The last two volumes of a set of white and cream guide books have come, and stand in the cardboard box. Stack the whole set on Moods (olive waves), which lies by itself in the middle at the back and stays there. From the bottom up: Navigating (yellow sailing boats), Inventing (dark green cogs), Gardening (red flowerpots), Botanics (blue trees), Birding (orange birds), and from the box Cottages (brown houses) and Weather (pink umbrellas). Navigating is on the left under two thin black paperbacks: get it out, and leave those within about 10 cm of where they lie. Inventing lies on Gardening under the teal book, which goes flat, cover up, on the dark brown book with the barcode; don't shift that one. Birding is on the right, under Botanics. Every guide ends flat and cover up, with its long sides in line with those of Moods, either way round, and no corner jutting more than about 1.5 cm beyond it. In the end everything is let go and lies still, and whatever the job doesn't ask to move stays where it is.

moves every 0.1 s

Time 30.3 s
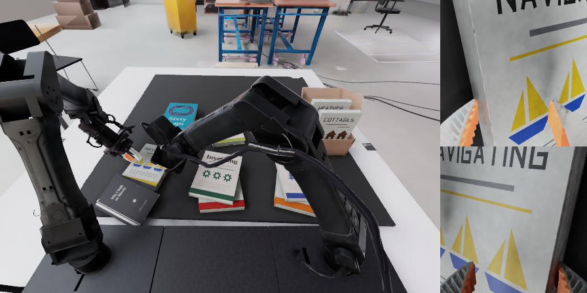C544 R449626357450579535583555493047 L424628364558581493577443470041

R484476525505498509500 L517493509495501495500
R485480524504498509500 L518493509495500495500
R485485518503497508500 L518492505494500494500
R484490511502496507500 L517492502494500494500
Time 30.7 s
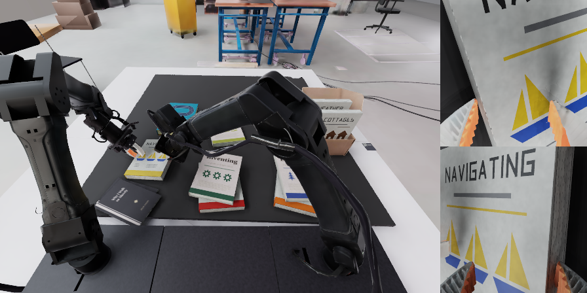C544 R450621366449577539581558492047 L425628369557582493577444470042

R479486504502494509500 L518488498494500493500
R475479500503494510500 L519485496495500492500
R476474497502494510500 L520479495496500492500
R477469495502494510500 L520474495497500492500
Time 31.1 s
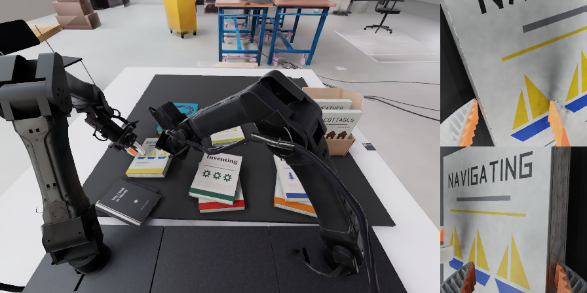C544 R451620368449576540581558493047 L425627370557582493577444471042

R479463493502494510500 L522467494498500492500
R481457491502493510500 L524459494499500492500
R483451491502493511500 L525450494500500492500
R483446491502494511500 L525442495501500492500
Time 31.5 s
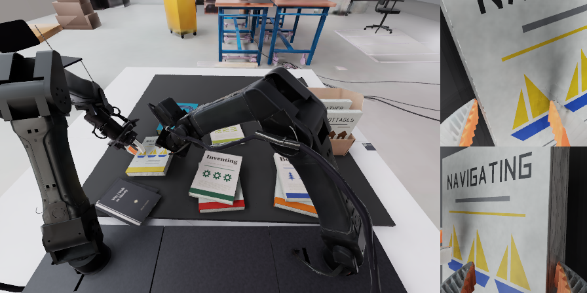C544 R452616367450576540582557494047 L426623369557582492577444472042

R481453491502494511500 L523449495501500491500
R480464490501494511500 L522460495500500491500
R479473490500493510500 L522470494499500491500
R479477490500493510500 L522474495499500491500
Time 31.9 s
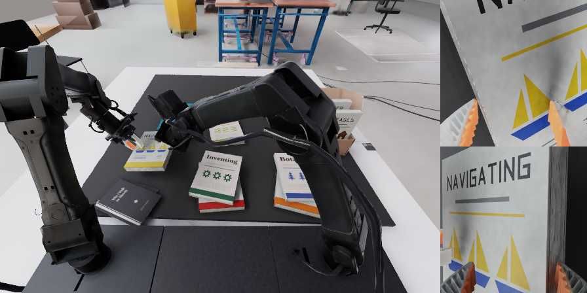C544 R452611368449576541581558494047 L426618369556582493578444471042

R478477490500493510500 L521474495499500491500
R478477490500493510500 L521474496500500491500
R478477490500493510500 L521475496500501491500
R477476490500493510500 L521475497500501491500
R477476490500493510500 L521475497500501491500
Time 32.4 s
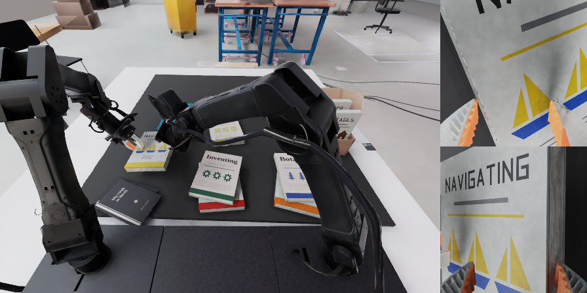C544 R452612368449576541581558494047 L426618369557582492578444472042

R477476490501493510500 L521475497501501491500
R477477490501493510500 L521475497501501491500
R477477490501493510500 L521475497501501491500
R480476488498492509500 L524476495501498491500
R483476486496490507500 L527476493502496491500
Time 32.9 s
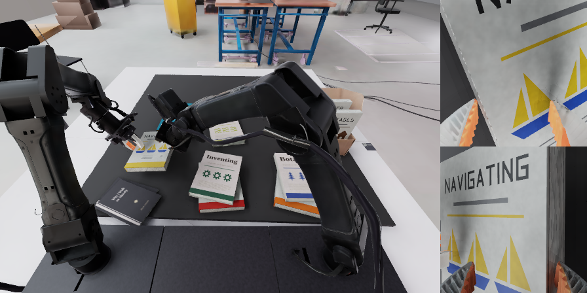C544 R453612368450577540582557493047 L427618368557582492578443473042

R489467489496489507500 L532462498502495491500
R492458493497488508500 L535446507504495491500
R497455496498486509500 L540442519507495491500
R501456497498485509500 L543444523509495490500
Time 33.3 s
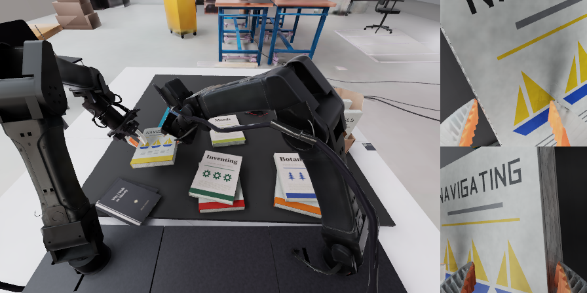C544 R458606372450578538583556494047 L432612369555583494580445476042

R506471494496483508500 L547453527510494489500
R510485491495482506500 L549460530510494488500
R512494489494482505500 L550468534511494488500
R513502486493482504500 L550471538512494488500
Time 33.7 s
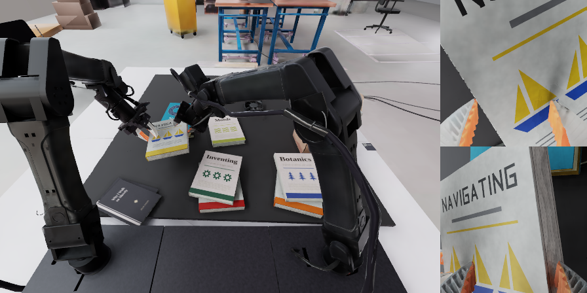C544 R466602378448577537582557499047 L440608372555583495581445480042

R513506484492481504500 L550477540512494488500
R512508483491481504500 L549481543512494489500
R512510484490481504500 L548482545513494489500
R511512483489481503500 L547482547514494490500
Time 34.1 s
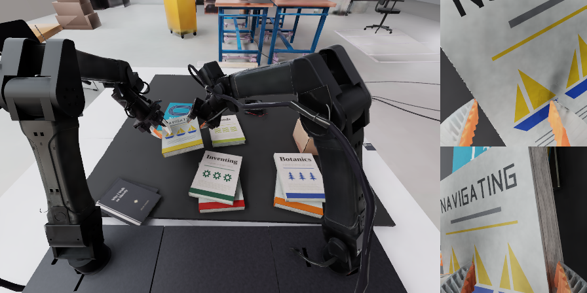C544 R477603386446577533582556504047 L452609377555583497582445486042

R510515484488481503500 L545480549515494492500
R509518485487481503500 L543478551517494493500
R510519486487481504500 L543477553518494493500
R510521484486481504500 L543477553518494493500
